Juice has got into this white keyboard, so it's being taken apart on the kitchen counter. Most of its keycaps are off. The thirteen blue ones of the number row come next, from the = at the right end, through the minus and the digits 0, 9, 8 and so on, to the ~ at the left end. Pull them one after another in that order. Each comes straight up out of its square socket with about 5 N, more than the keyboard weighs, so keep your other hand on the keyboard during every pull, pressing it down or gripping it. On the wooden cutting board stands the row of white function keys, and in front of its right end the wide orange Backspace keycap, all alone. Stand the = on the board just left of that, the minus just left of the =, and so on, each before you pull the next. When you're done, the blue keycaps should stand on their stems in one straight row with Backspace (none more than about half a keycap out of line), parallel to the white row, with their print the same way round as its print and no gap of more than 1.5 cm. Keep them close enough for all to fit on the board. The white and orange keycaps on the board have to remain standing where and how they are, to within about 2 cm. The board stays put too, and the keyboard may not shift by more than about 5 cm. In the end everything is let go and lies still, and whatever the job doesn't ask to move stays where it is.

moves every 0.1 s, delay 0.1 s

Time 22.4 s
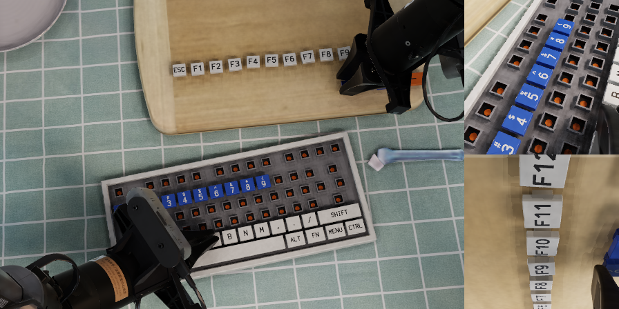C571 R529710344451587492511498401014 L489712297568558546556501417000

L496507496497499503500
L496507497498500503500
R500499499500500500517 L496507496498500503500
R500499499499500500517 L496507496498500503500
R500493499499500500512 L496507496497500503500
R500487499 L496507496497500503500
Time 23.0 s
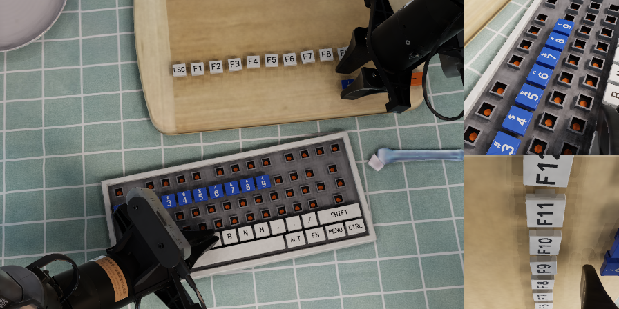C571 R529710344451587493512498401028 L489712297568558546556501417000

R487485485499499500515 L496507496497499503500
R475485472500498501515 L496507496498500503500
R453489448500495501507 L496507496498500503500
R435495431499494501500 L496507497498500503500
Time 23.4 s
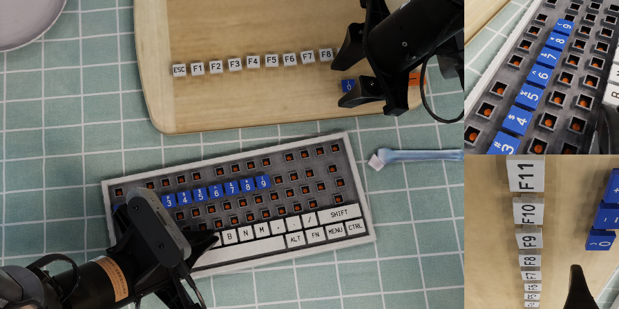C571 R525706340452587492514498401043 L489712297568558546556501417000

R434500431499494501500 L496507496497500503500
R440503437500496501500 L496507496497500503500
R461507459 L496507496497499503500
R479509477 L496507497498500503500
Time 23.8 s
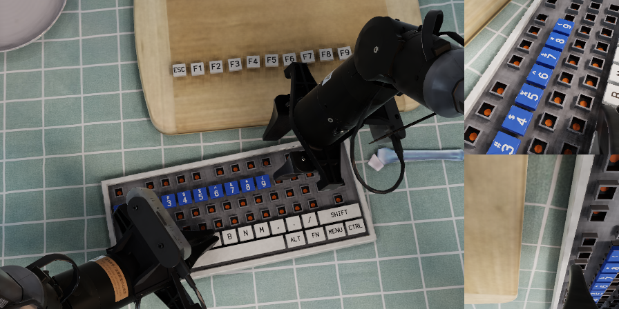C571 R506707318453587487523498403043 L489712297568558546556501417000

R492512492 L496507496498500503500
R497514496 L496507496498500503500
R498515496 L496507496497500503500
R499514495 L496507496497500503500
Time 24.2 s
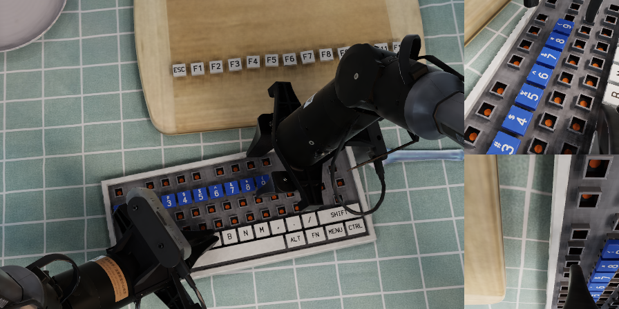C571 R502710315452587489521499402043 L489712297568558546556501417000

R499510495 L496507496497500503500
R500506495 L496507497498500503500
R500504495 L496507497498500503500
R500504495 L496507496498500503500
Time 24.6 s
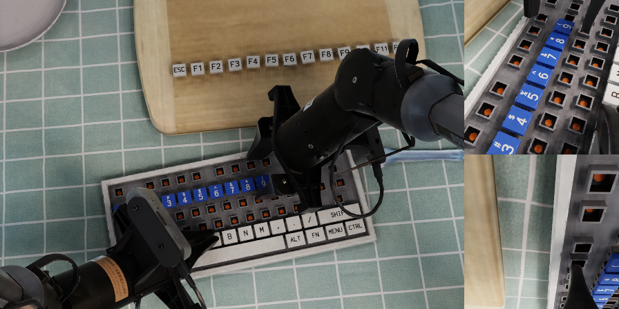C571 R502712315452587489521499402043 L489712297568558546556501417000

R500504495 L496507496497500503500
R500504495 L496507496497500503500
R500503496 L496507496497500503500
R499502497 L496507497498500503500
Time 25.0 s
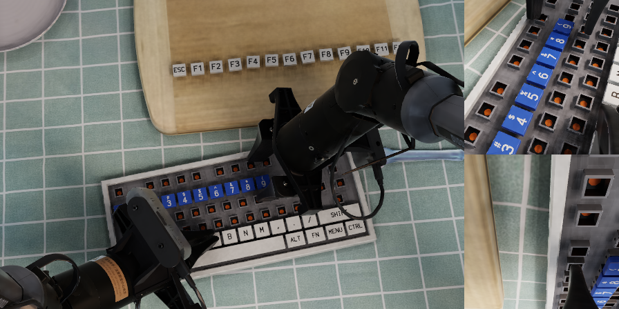C571 R503712315452587489521499402043 L489712297568558546556501417000

R499501498 L496507496498500503500
L496507496498500503500
L496507496497500503500
L496507496497500503500
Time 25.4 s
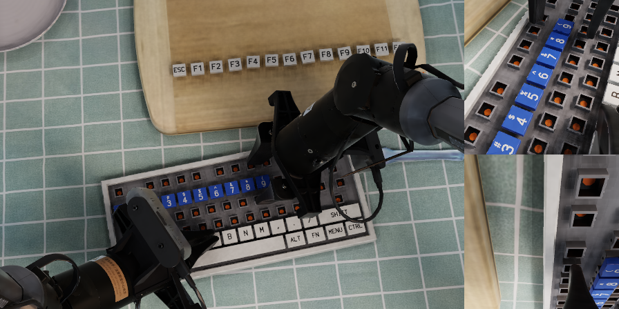C571 R502713314452587488521498402043 L489712297568558546556501417000

L496507497497499503500
R500500500500499500460 L496507496498500503500
R500500500500499500460 L496507496498500503500
R500500500500499500472 L496507496498500503500
R500499500499499500487 L496507496497500503500
